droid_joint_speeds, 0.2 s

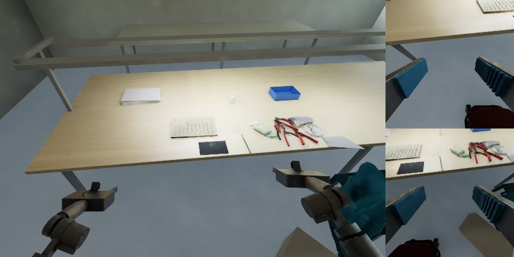R joints 114 -87 73 77 -6 -53 -158, 522 -384 205, 75 -1 -66, -3 -100 -2, 74. L joints -78 -88 105 -101 18 44 -23, 465 384 143, 74 2 -68, 1 -100 -1, 74. Torso joints 305. Base. Camera 58 1 864, 74 1 -67, 1 -100 -1

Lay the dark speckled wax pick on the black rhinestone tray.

[0.00, 0.00, 0.00, 0.00, 0.00, 0.00, 0.00, 0.00, 0.00, 0.00, 0.00, 0.00, 0.00, 0.00, 0.00, 0.00, 0.000, 0.051, -0.016, 0.08]
